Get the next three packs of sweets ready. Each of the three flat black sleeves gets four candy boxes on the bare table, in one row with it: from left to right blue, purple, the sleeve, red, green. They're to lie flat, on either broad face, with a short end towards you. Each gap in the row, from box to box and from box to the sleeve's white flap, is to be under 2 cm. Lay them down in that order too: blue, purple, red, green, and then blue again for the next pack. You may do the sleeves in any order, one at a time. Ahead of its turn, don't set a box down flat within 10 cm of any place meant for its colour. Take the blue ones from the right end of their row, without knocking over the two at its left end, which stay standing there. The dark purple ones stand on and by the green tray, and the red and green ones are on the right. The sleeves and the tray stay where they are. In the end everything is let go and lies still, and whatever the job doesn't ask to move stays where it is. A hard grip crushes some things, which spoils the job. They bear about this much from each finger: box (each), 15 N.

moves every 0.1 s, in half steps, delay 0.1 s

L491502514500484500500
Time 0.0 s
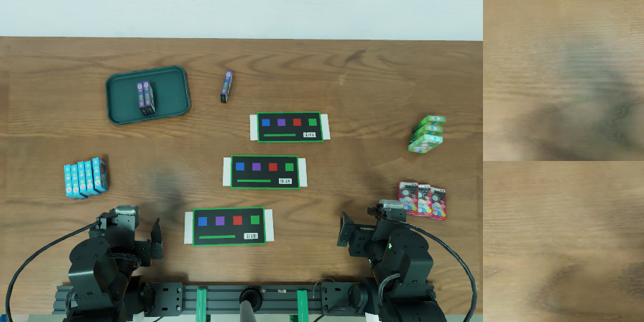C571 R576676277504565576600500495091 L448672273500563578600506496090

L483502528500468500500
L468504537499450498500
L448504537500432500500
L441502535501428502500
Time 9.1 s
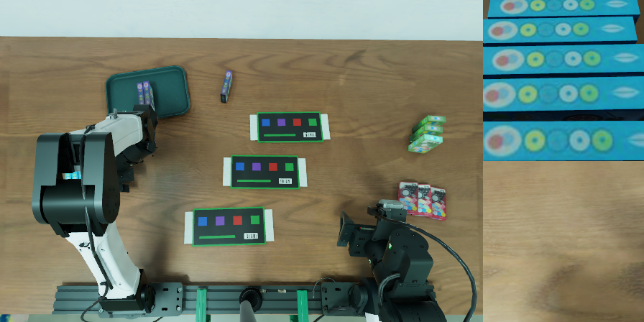C571 R576676277504565576600500495091 L412694304425564482477500597090

hold
L500498500500500500495
L500498500500500500495
L501498502500500500495
L501500502500500500495
L500500503500500500495
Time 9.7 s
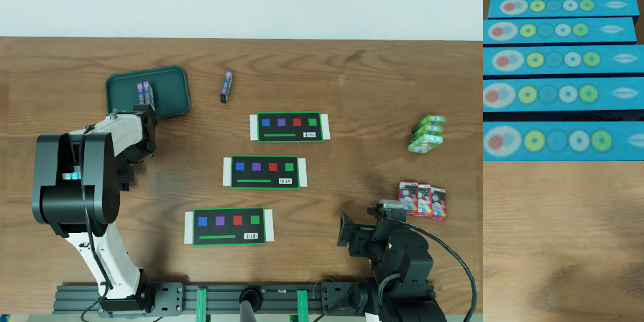C571 R576676277504565576600500495091 L412694304425564482477500597084

hold
hold
hold
L514486505
L527472510
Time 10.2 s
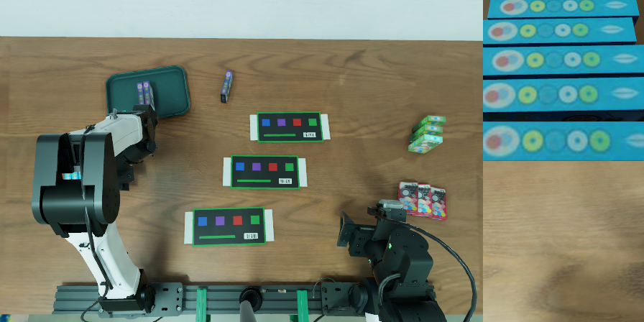C571 R576676277504565576600500495091 L412694304425564482477501597082

L532450513
L537438519507500500500
L530450510510498493500
L525470504512498486500
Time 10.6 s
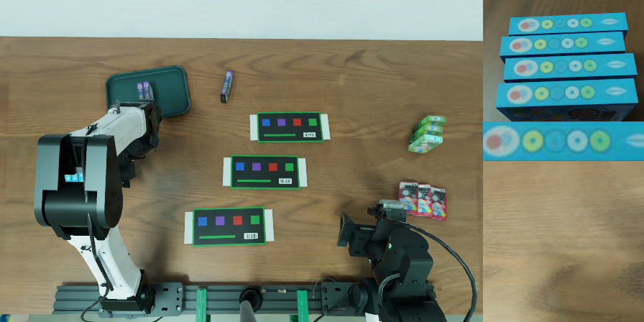C571 R576676277504565576600500495091 L415687304424562480477503597082

L522488493507500482500
L522494486503500480500
L523500480497502480500
L522506476494504479500
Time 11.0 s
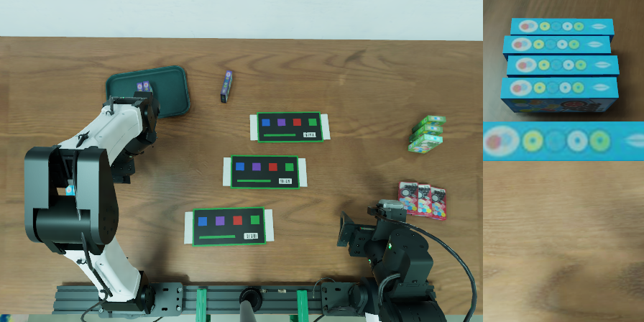C571 R576676277504565576600500495091 L418682305428568484476497597082

L520508477495504484500
L516510481495502486500
L510510487496502491500
L510512490495502494500
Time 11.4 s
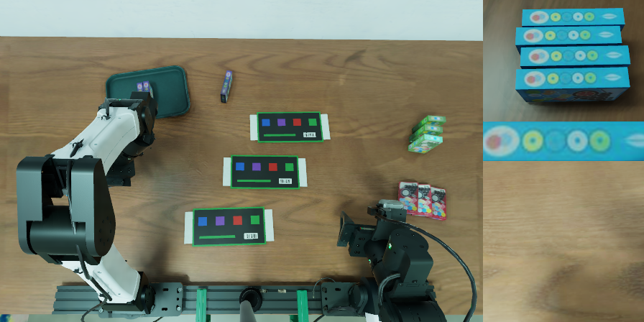C571 R576676277504565576600500495091 L419681303432572485477499597082

L509510488495502494500
L507510490495500494500
L507508492
L505504496
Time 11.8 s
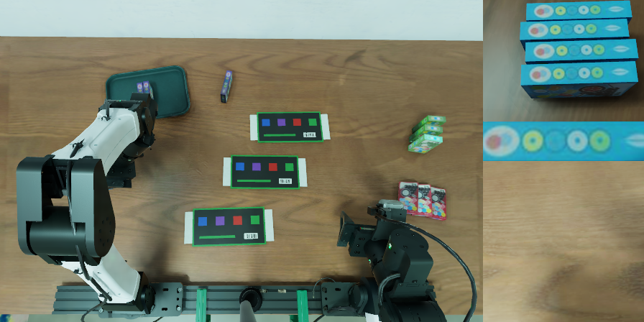C571 R576676277504565576600500495091 L420682303434573484478501597082

L503504498
hold
hold
hold
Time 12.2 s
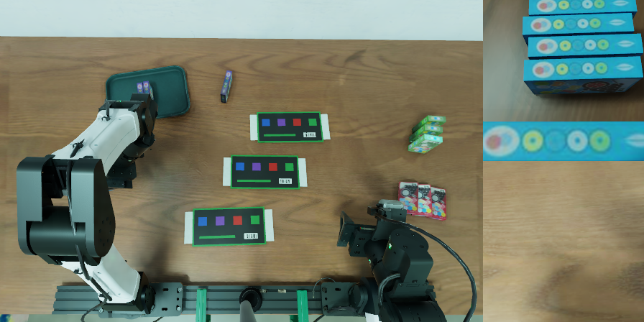C571 R576676277504565576600500495091 L421683302435574484478501597082

hold
L512502486502502486500
L523506470504504469500
L531504462506506455500
L534506459504508449500
L539512458503510445500
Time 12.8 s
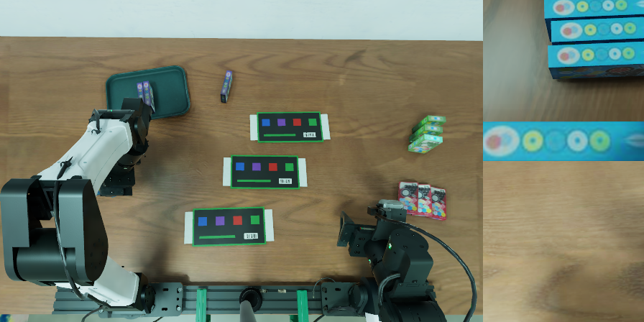C571 R576676277504565576600500495091 L423683297445583488479501598082

L543516457502510443500
L544514459502510443500
L547514462504512442500
L548514464505512441500
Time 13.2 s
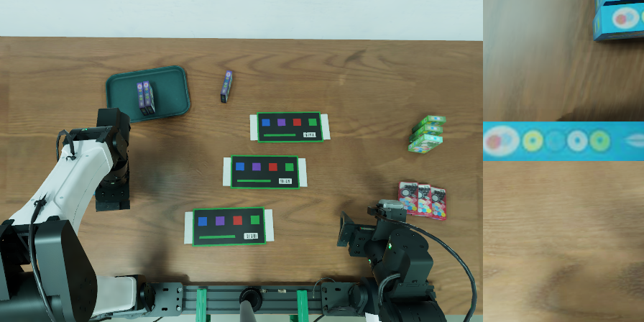C571 R576676277504565576600500495091 L428684290469595491482503598082

L549512465505512441500
L550510467508512441500
L552508466508512441500
L552508463510514440500
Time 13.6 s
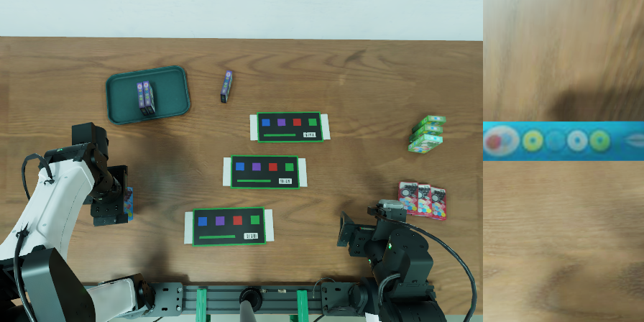C571 R576676277504565576600500495091 L434685283496600495486504599082

L552508466510514440500
L553510465509514438500
L555510463510514437500
L550518470510512447500
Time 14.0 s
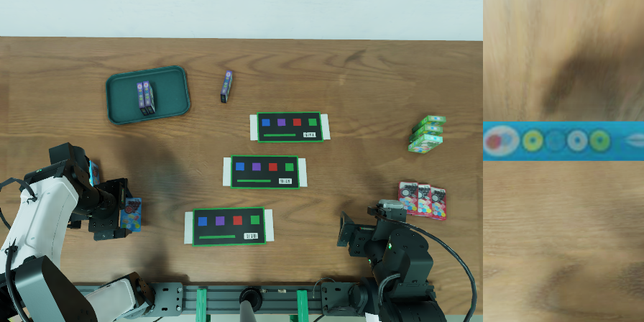C571 R576676277504565576600500495091 L439687276523597499490503599082

L543526477509510458500
L535528486506508465500
L524518495504504475500
L517516500502502483500
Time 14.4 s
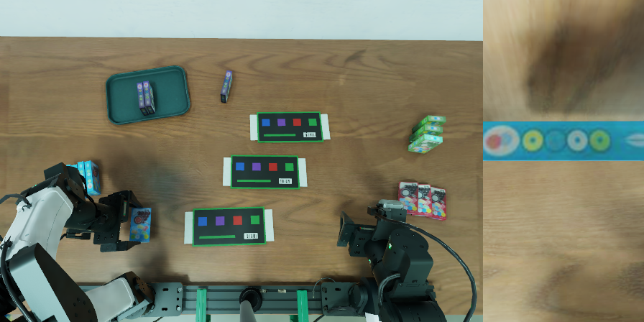C571 R576676277504565576600500495091 L444691271541591500495502600082

L512518503502500489500
L510520500500500490500
L510520500497498490500
L509520498497498490500
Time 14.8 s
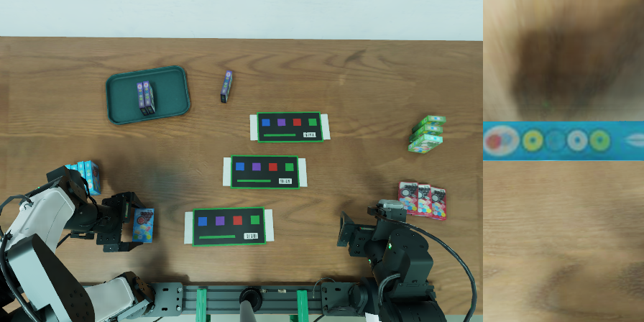C571 R576676277504565576600500495091 L445693272543590502497500600082

L509520498497498490500
L510516497497498492500
L509510498497496492500
L509506498497496492500
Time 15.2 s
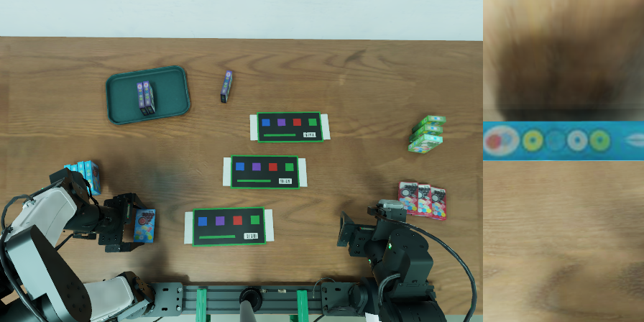C571 R576676277504565576600500495091 L445696272544590502497500600082

L509504498497496492500
L509504498497496492500
L507504500497496492500
L506504501498496494500
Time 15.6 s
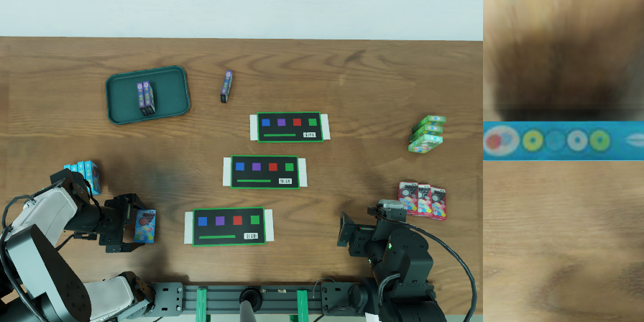C571 R576676277504565576600500495091 L445696272544590501497500600082

L504502502
hold
hold
hold
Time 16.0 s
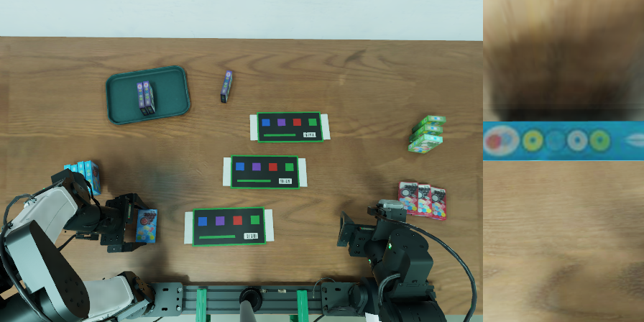C571 R576676277504565576600500495091 L446696272546589502496500600082

hold
hold
L503498498
L508498497
L507498500
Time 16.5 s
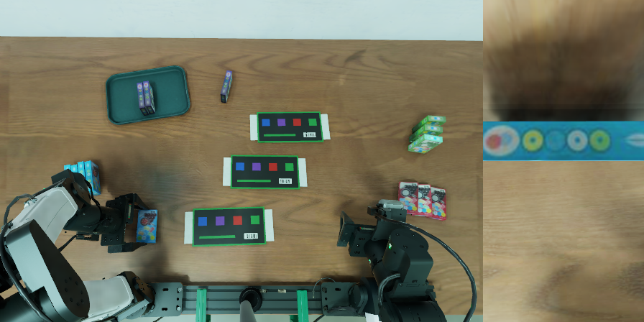C571 R576676277504565576600500495091 L446697271547588501495501600082

L504496502
L501496504
L501496504
L501496504
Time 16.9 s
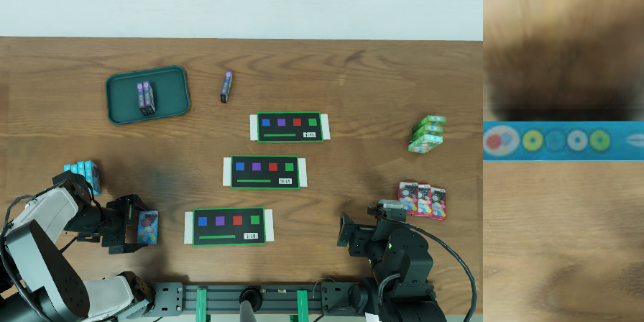C571 R576676277504565576600500495091 L447697271547588501494502600082

L501496504
L501496504
L500496503
hold
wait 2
